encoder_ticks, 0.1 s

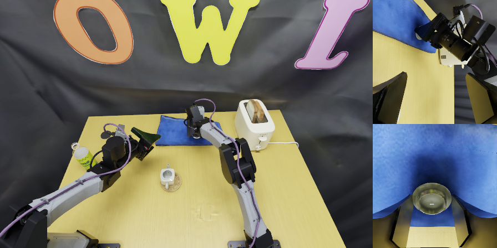R joints 23 134 110 -26 16 19, 544 -115 50, 66 -1 -75, -2 -100 0, 54. L joints -26 79 45 19 3 -65, 374 81 213, 84 -47 -26, 1 -47 88, 86. Camera -105 -69 885, 65 1 -76, -1 -100 -2
2310,3577,3295,1749,2227,2259,54,1750,2948,2561,2264,2078,1307,86

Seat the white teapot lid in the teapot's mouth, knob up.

2310,3573,3306,1734,2227,2259,14,1750,2948,2561,2264,2079,1307,47
